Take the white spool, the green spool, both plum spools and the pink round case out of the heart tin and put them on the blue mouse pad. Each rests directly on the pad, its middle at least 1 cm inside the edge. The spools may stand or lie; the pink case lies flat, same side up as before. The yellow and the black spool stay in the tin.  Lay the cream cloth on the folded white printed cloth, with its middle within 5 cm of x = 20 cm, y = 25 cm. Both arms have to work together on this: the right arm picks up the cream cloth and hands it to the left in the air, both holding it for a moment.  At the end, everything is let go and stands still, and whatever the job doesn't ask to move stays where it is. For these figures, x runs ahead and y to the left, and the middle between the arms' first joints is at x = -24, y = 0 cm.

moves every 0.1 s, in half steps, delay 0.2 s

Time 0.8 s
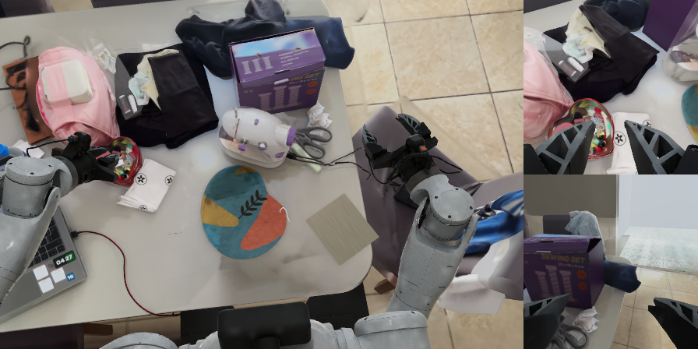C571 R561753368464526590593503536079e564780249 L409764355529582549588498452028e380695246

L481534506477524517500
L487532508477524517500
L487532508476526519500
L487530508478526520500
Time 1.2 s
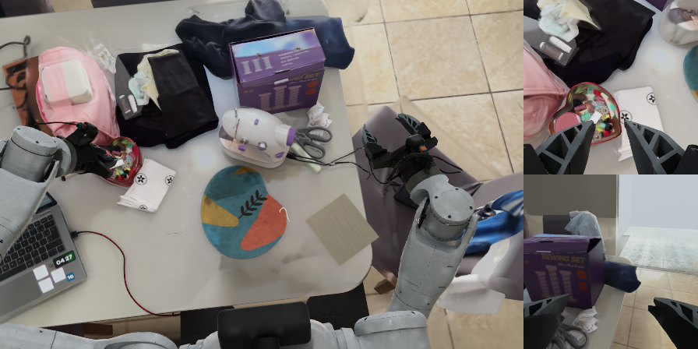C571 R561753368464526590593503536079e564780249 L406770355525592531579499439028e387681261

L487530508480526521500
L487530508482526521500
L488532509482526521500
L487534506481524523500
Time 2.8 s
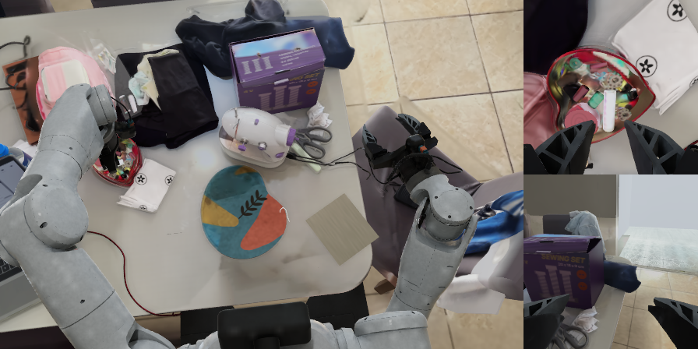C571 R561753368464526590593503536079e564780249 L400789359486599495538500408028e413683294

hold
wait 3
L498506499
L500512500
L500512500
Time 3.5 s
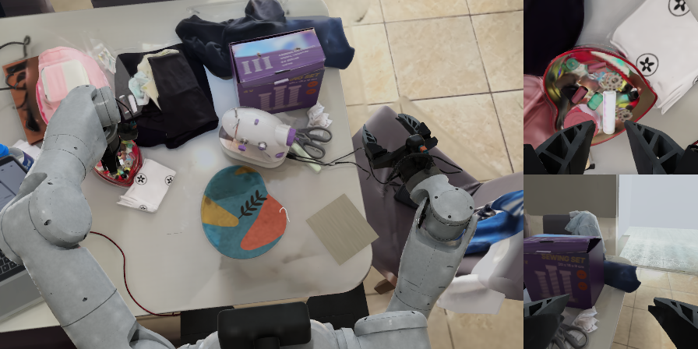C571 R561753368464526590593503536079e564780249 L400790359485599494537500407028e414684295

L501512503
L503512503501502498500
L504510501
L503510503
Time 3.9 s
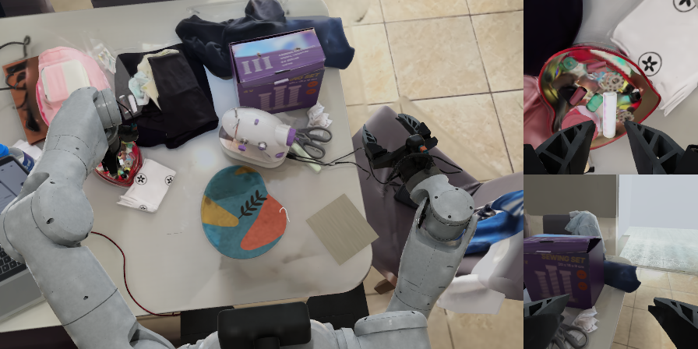C571 R561753368464526590593503536079e564780249 L399793358485599494537500407028e414686296

L503514503
L504512501
L504510501
L503512503
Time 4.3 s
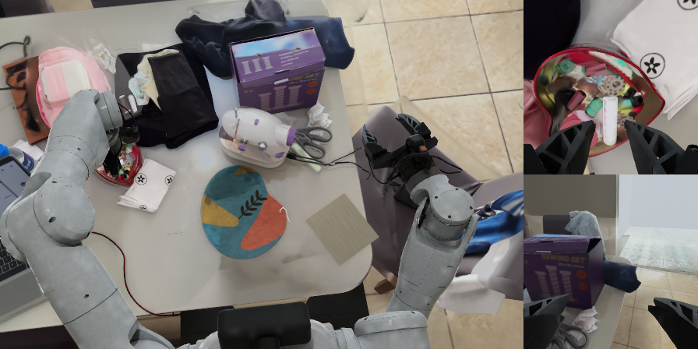C571 R561753368464526590593503536079e564780249 L399795359485599494536500407028e414687296

L504510501
L504504501500500500480
L503500503500500500480
L504500501500500500489
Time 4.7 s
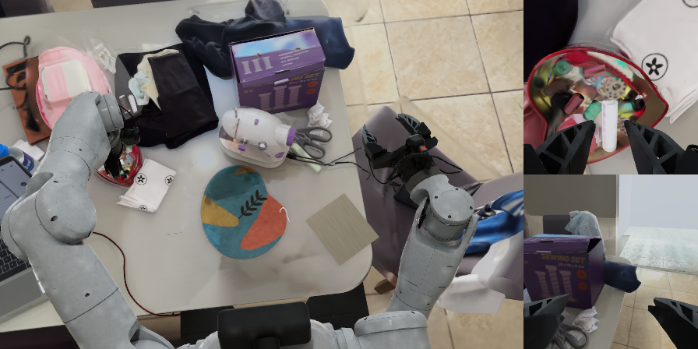C571 R561753368464526590593503536079e564780249 L399797359485599494536500407020e414688297

hold
hold
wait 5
L502476501
L504452499
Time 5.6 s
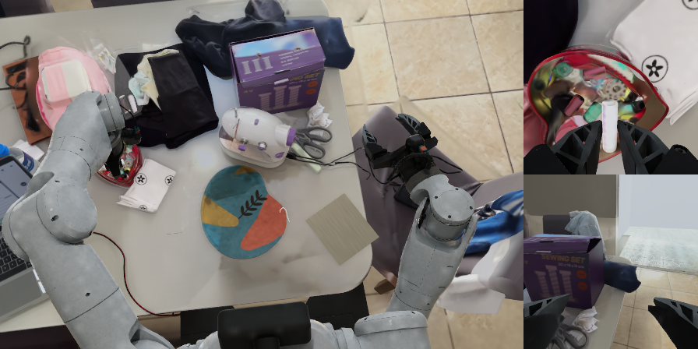C571 R561753368464526590593503536079e564780249 L400796359485599494536500407013e414686296

L526452492500506500490
L548466483500510500490
L555478481500512500504
L561488483500512500500
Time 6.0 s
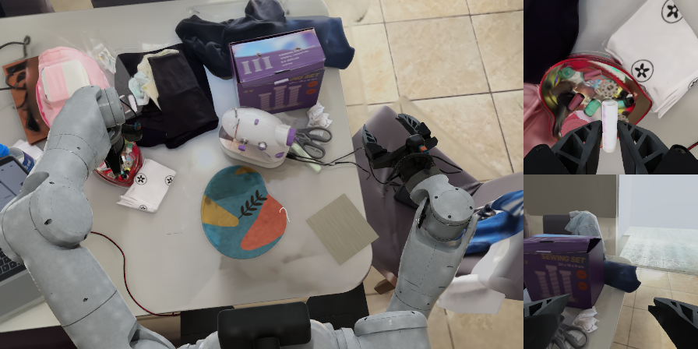C571 R561753368464526590593503536079e564780249 L405789357485599494534500406013e415682294

L566498481500512500490
L572504476500514500490
L543502485500508500504
L545502486500508500500
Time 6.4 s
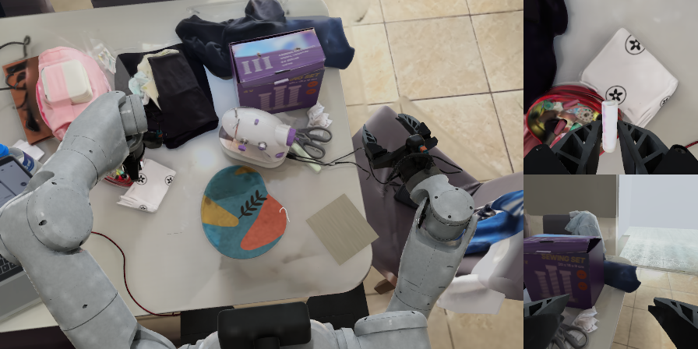C571 R561753368464526590593503536079e564780249 L418788353484599496526500403013e417677293

L554504485502510501490
L574504477500514500490
L543502485500510500504
L543502487500510500500
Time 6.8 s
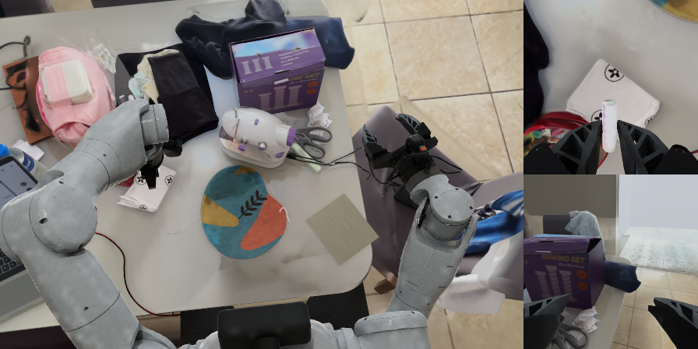C571 R561753368464526590593503536079e564780249 L429789350484599497519500402013e420675293

L554504485500510500490
L574504477499514497490
L543502487501508498504
L541502487500508500500
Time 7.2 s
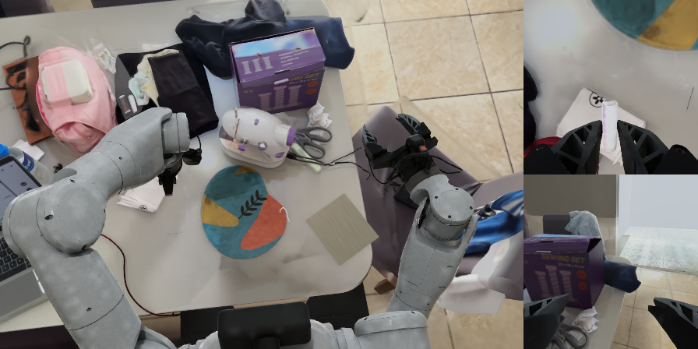C571 R561753368464526590593503536079e564780249 L440789346484599498512500401013e423673294

L555504483500510500490
L574506477500514500490
L543504487500508500504
L543508485500510500500
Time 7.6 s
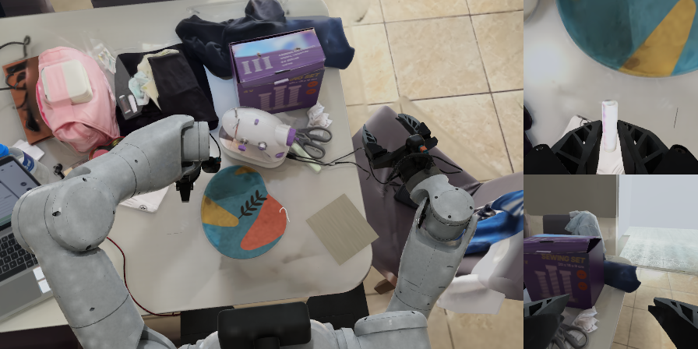C571 R561753368464526590593503536079e564780249 L450790343484599499505500400013e426673295

L555512483500512500490
L570516476498516499490
L541510485500508500504
L524526491500508500500
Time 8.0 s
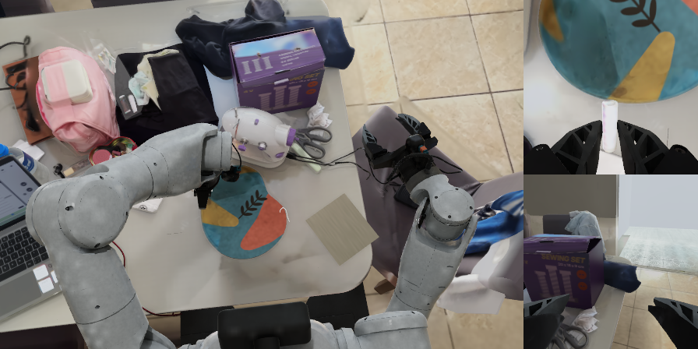C571 R561753368464526590593503536079e564780249 L460792340484599500497500400013e431673297

L519538494500510500490
L520542490498510499490
L517532495500508500504
L513526498500506500500
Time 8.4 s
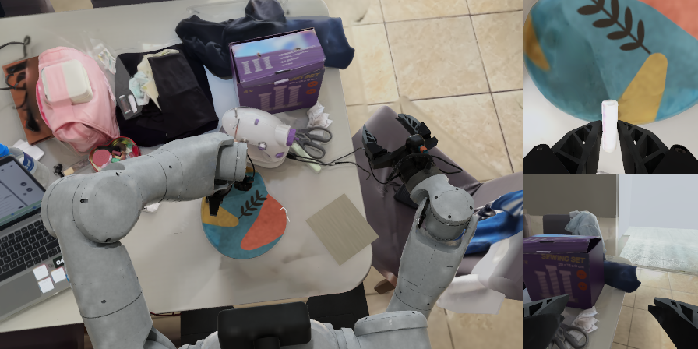C571 R561753368464526590593503536079e564780249 L465797338484599501492500400013e434676299

L509516499
L504514499500504500490
L502516501
L502518501501502498504
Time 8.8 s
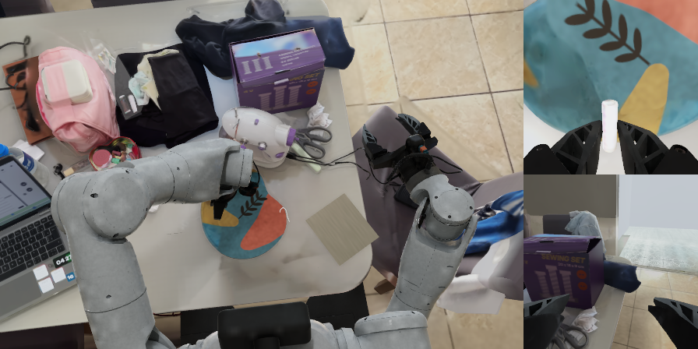C571 R561753368464526590593503536079e564780249 L467801338484599502489500401013e436679301

L499518502
L497516501
L496516501500502500490
L497510501500502500514
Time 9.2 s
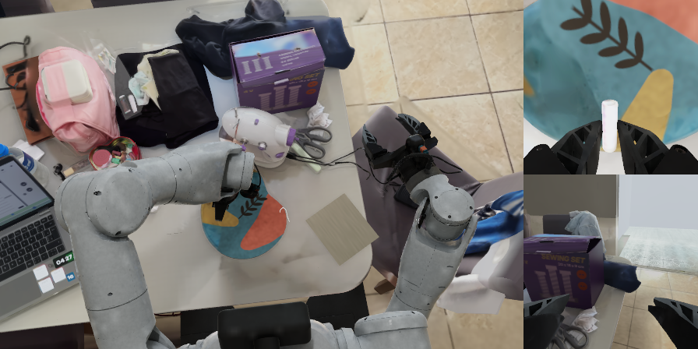C571 R561753368464526590593503536079e564780249 L467804337485599502487500401013e436681302

L497506501499500502513
L497502501500500500510
hold
L496502501
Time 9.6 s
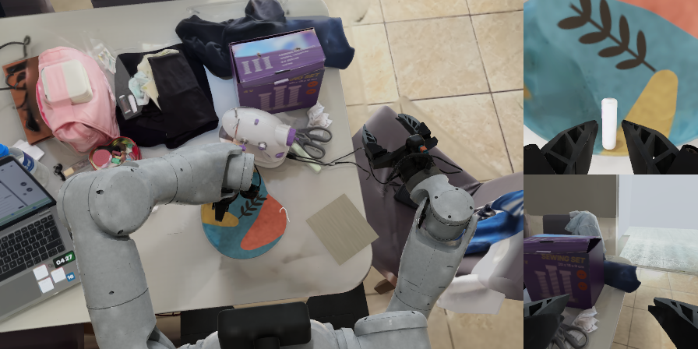C571 R561753368464526590593503536079e564780249 L467805338485599502487500401024e436682302

hold
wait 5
L500478500500504500500
L500454500500506500500
L484428509502512501500
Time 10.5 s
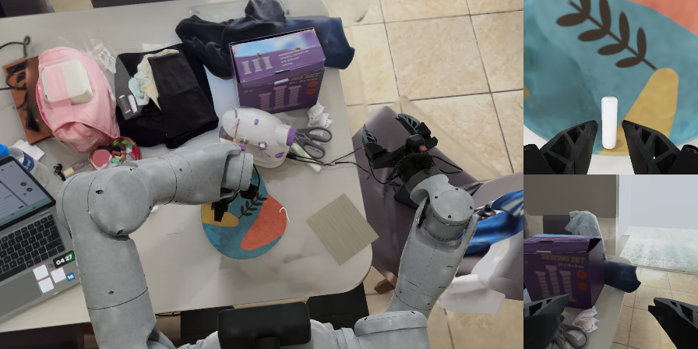C571 R561753368464526590593503536079e564780249 L467804337485599502486500401024e436679301

L469416515502518501500
L448440522502516501520
L436472526502512501520
L431488521499508502512
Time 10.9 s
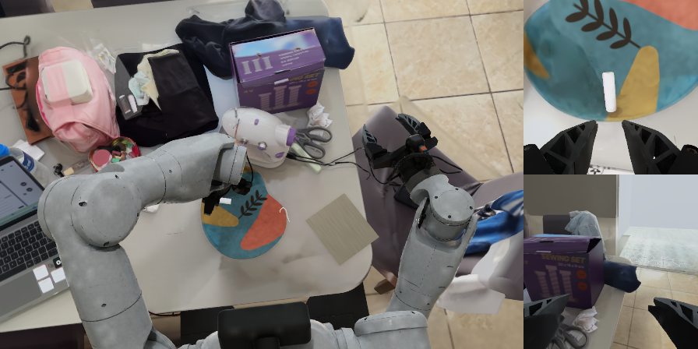C571 R561753368464526590593503536079e564780249 L462791340485599504475501403032e433672296

L431492522500508500500
L429494526500508500500
L430496524499508502500
L432496525502508501500
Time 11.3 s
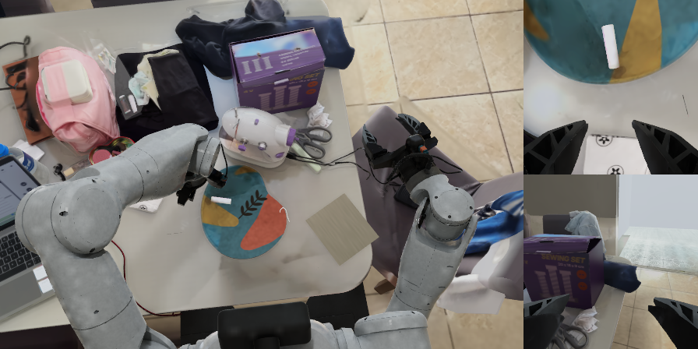C571 R561753368464526590593503536079e564780249 L448790344486599505468500405043e427670293

L429496526502508501500
L429496526500508500500
L432496525500510500500
L430498524500508500500
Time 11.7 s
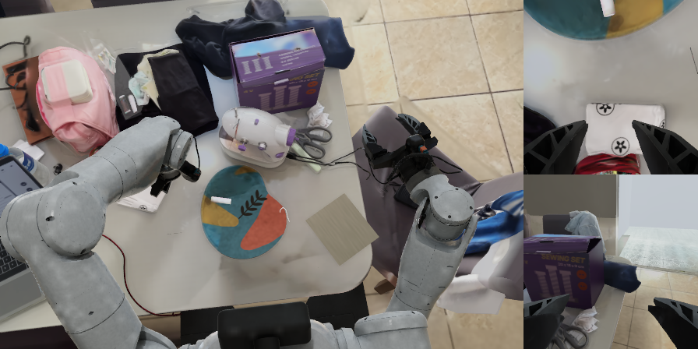C571 R561753368464526590593503536079e564780249 L434789350486599506461500408043e422671291

L431500522500508500500
L430500524502508501500
L430500524502508501500
L432498525500508500500
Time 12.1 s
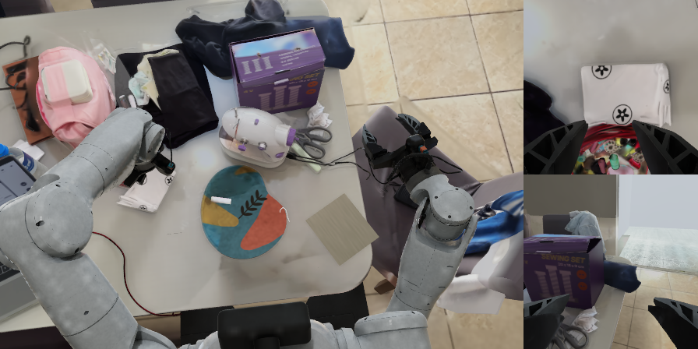C571 R561753368464526590593503536079e564780249 L420789354486599507454500411043e417673290

L432498525500508500500
L429500526499510502500
L430500524502510501500
L461500516
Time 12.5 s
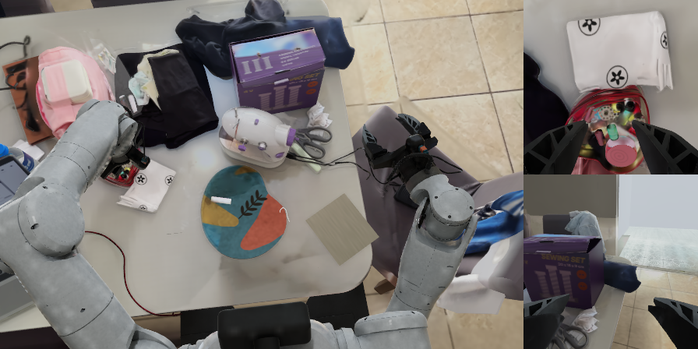C571 R561753368464526590593503536079e564780249 L406789359487599508447499415043e414676290

L466502512500502500500
L468504514500506500500
L461504516502506501500
L468506512
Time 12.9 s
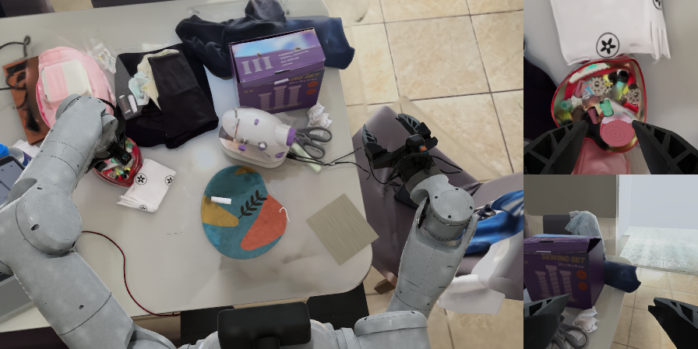C571 R561753368464526590593503536079e564780249 L398789362487599509443500418043e412679291

L475504510500502500500
L485502507
L490506505
L494512504
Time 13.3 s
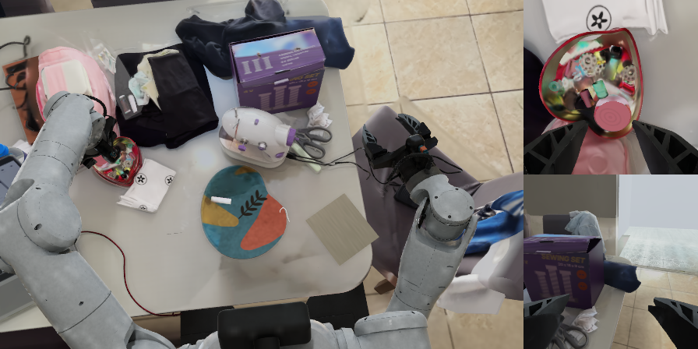C571 R561753368464526590593503536079e564780249 L392790364487599509442500419043e411682292

L495514502
L495514502
L494514504500502500500
L497510503
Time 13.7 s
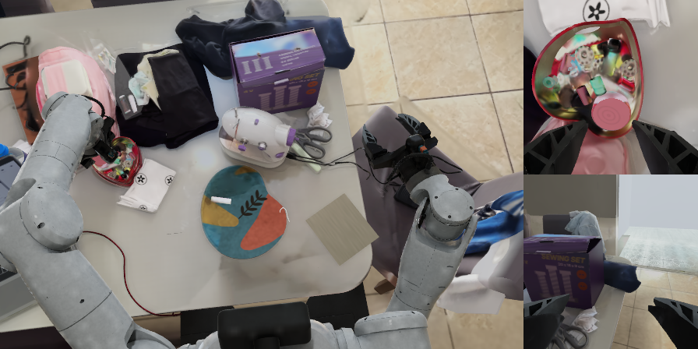C571 R561753368464526590593503536079e564780249 L391792365487599509442500419043e410684293

L499504502
hold
hold
hold
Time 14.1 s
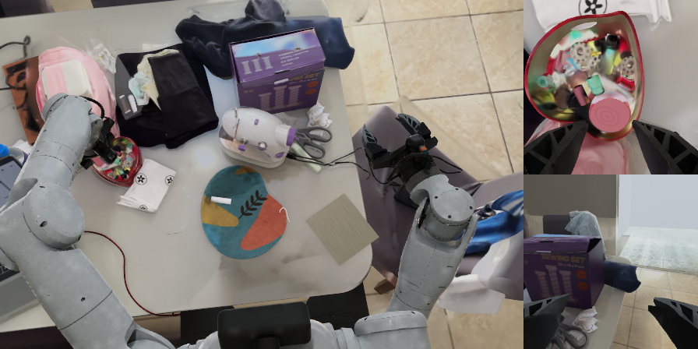C571 R561753368464526590593503536079e564780249 L391793365487599509441500419043e410685293

hold
L502506501
L502512501
L502510501
L501510503
L501512503
L502510501
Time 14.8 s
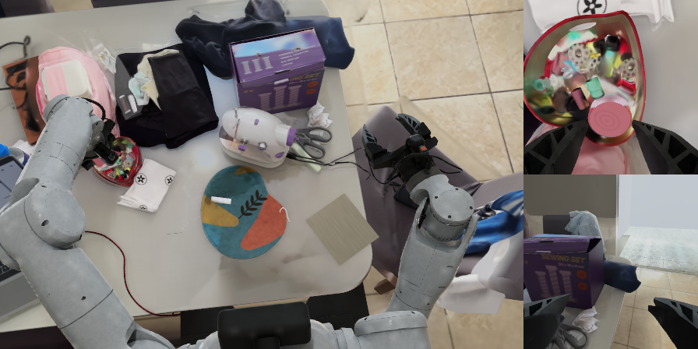C571 R561753368464526590593503536079e564780249 L391795365487599509441500419043e410686294

L502508501
L501510503
L501514503
L501514503
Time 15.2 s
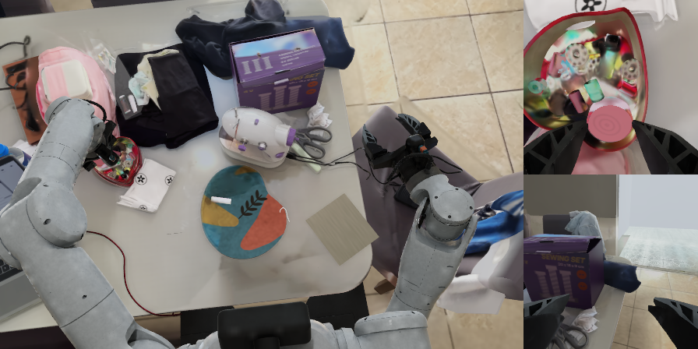C571 R561753368464526590593503536079e564780249 L391798365487599509441500419043e411687294

L503508503500500500485
L503502503500500500485
L503500503500500500491
L502500501500500500494
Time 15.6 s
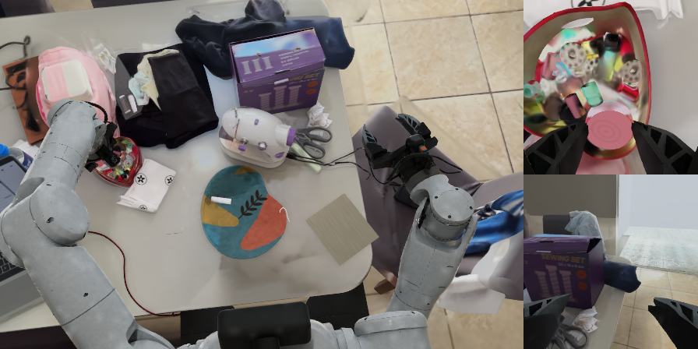C571 R561753368464526590593503536079e564780249 L390799365487599509441500419035e411689295

L504500501500500500494
L502500501500500500494
L502500501500500500504
hold
hold
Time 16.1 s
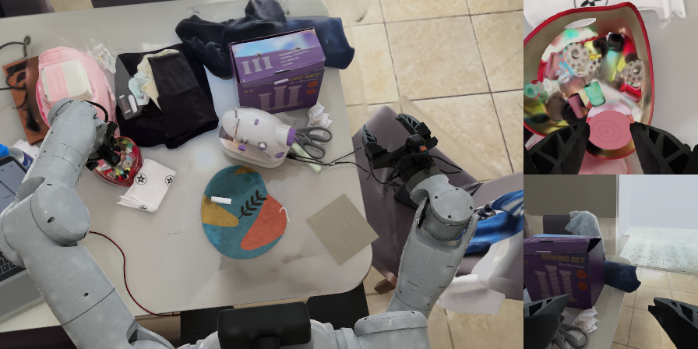C571 R561753368464526590593503536079e564780249 L391799365487599509441500419035e411688295

hold
L500476500
L500452500
L527434490503504499500
L551434475503508499500
L566462470500512500500
L564488469500512500500
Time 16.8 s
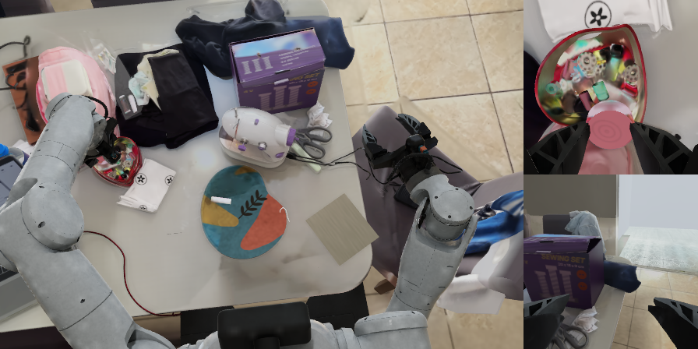C571 R561753368464526590593503536079e564780249 L397789363488599510439500421035e411681292

L568502469500512500500
L543498481500506500500
L544498484500508500500
L555500477500510500500
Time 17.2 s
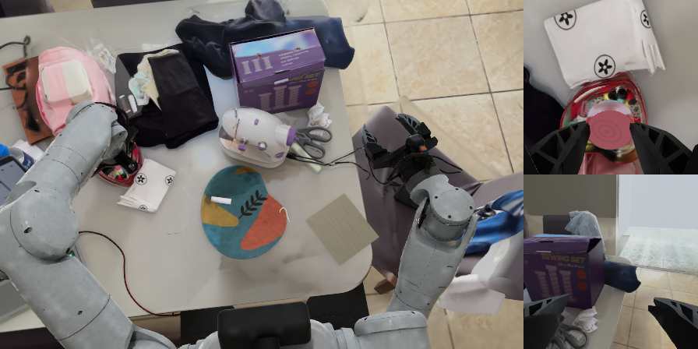C571 R561753368464526590593503536079e564780249 L409788357488599510433500425035e413673288

L572502470501512498500
L544500484501508498500
L542500483500508500500
L554502479502508501500
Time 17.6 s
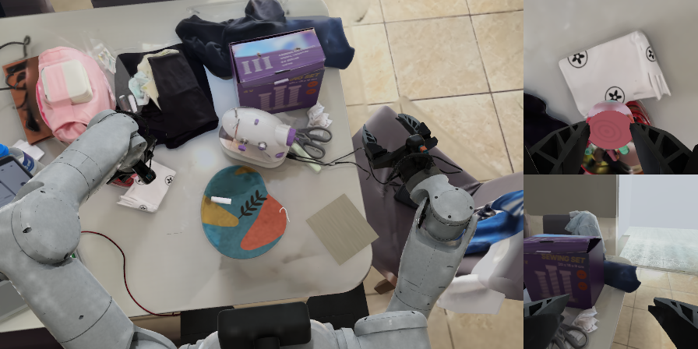C571 R561753368464526590593503536079e564780249 L419788352489599511429500429035e416670287

L572502470501512498500
L545500482501508498500
L544500484500508500500
L557502477500508500500
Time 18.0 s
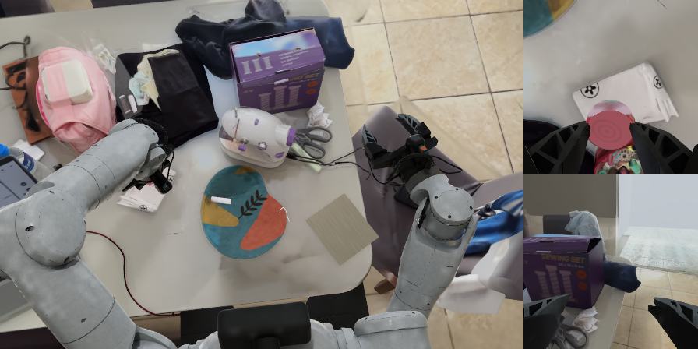C571 R561753368464526590593503536079e564780249 L430789347489599512425500434035e419667287

L572502470500512500500
L544500484501508498500
L546500482501508498500
L555500477500508500500
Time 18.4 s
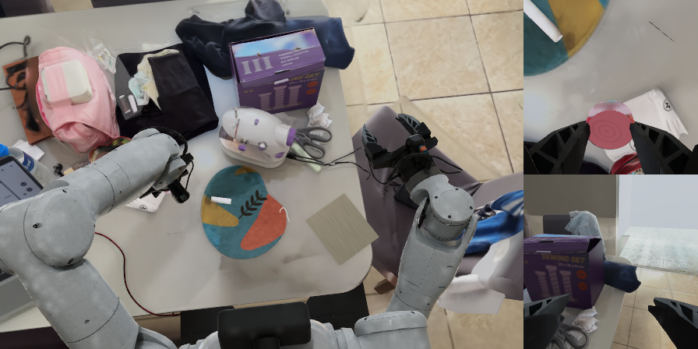C571 R561753368464526590593503536079e564780249 L440790343490599512421500438035e422666288

L572502470500512500500
L544500484501508498500
L545502482501508498500
L557502477500508500500
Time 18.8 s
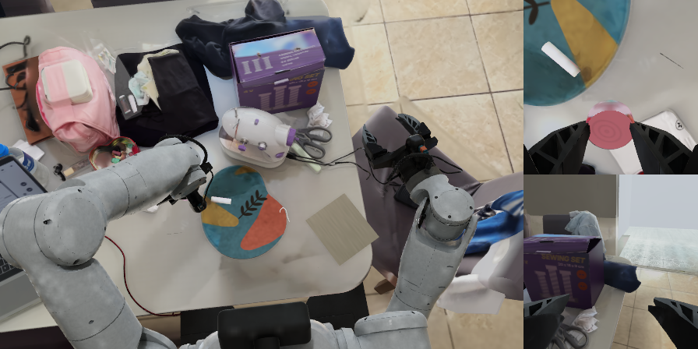C571 R561753368464526590593503536079e564780249 L450790338491599512418500443035e426665289

L572502470500512500500
L545502482500508500500
L543504479501508498500
L555506477501510498500
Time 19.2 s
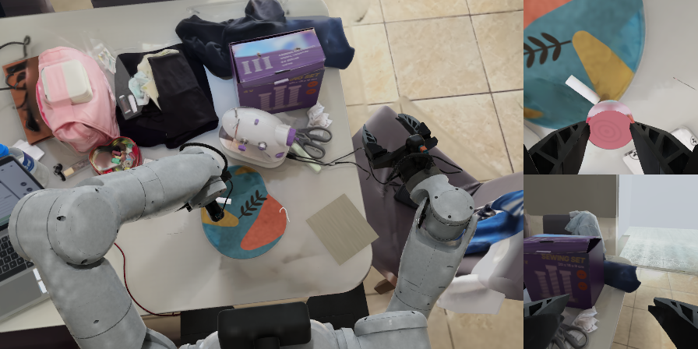C571 R561753368464526590593503536079e564780249 L461790334491599513415500447035e431664290

L571508467498512499500
L545506482500508500500
L530520487500508500500
L525534490500508500500
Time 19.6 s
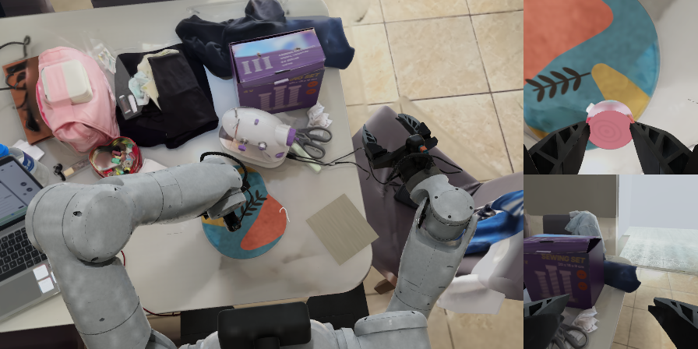C571 R561753368464526590593503536079e564780249 L471791330492599514412500453035e436665292

L528536486500510500500
L522528493501508498500
L517522493e505518515
L510512497
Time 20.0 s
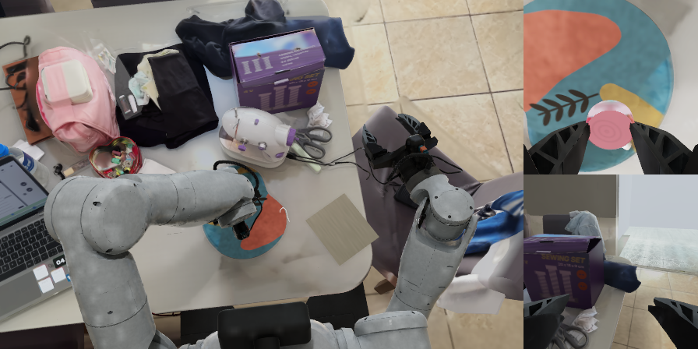C571 R561753368464526590593503536079e564780249 L475798327493599514409500458035e439668295

L506512500500502500500
L501514503
L501516503500502500500
L499516502
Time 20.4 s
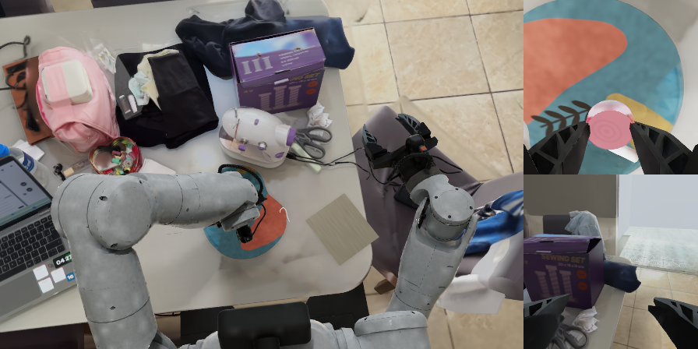C571 R561753368464526590593503536079e564780249 L477801327493599514409500459035e441670297

L499516502
L497516501500502500500
L497510501500502500520
L497504501500500500520
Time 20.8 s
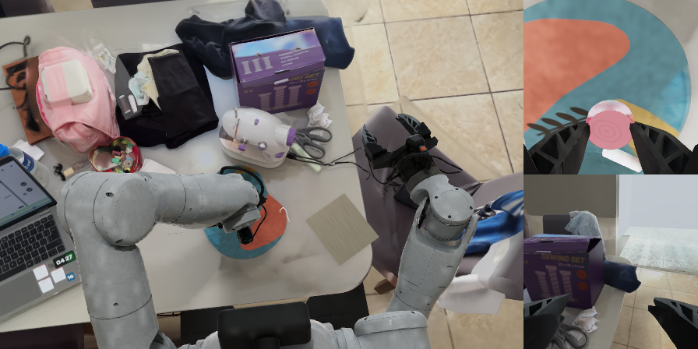C571 R561753368464526590593503536079e564780249 L477803327494599514408500460035e441672298

L499500502500500500514
hold
hold
hold
